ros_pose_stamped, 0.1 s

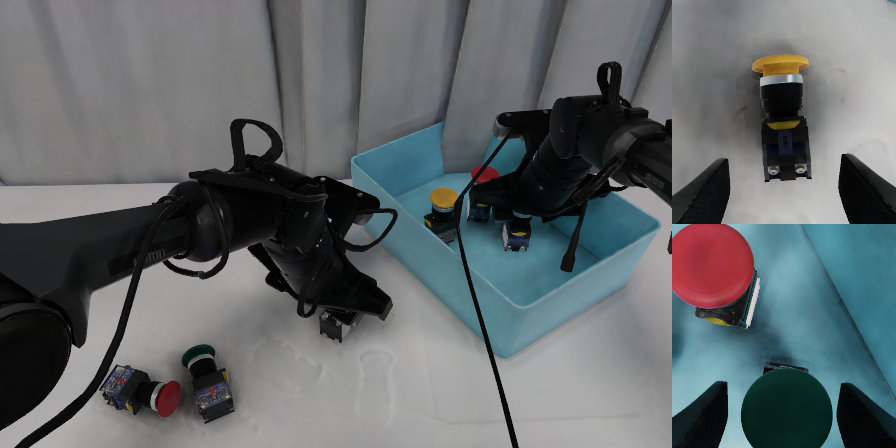R 587 -261 60, 43 2 -90, 6 -100 1, 57. L 441 -12 62, 31 -21 -93, -56 -83 0, 58. Camera -4 -12 576, 75 -1 -67, -2 -100 -1
right_pose: {position: {x: 0.5868, y: -0.2608, z: 0.0605}, orientation: {x: -0.975, y: -0.031, z: -0.221, w: 0.002}}
right_gripper: {position: 0.0575}
left_pose: {position: {x: 0.4414, y: -0.0118, z: 0.0621}, orientation: {x: 0.939, y: -0.285, z: 0.182, w: 0.054}}
left_gripper: {position: 0.0576}

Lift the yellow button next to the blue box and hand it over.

right_pose: {position: {x: 0.5891, y: -0.2589, z: 0.0959}, orientation: {x: -0.968, y: -0.030, z: -0.248, w: 0.006}}
right_gripper: {position: 0.0577}
left_pose: {position: {x: 0.4464, y: -0.0158, z: 0.0502}, orientation: {x: 0.941, y: -0.281, z: 0.181, w: 0.057}}
left_gripper: {position: 0.0574}
